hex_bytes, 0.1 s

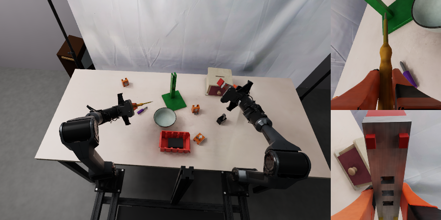R 354 701 579, -1 44 90, 45 -80 39, 28. L -150 812 548, 59 52 62, 25 62 -75, 15. Camera 943, 2 84 54, 100 -2 0

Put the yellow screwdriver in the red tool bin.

8A77F07DC8018A7821FFF8168187EC7C1832894FFF
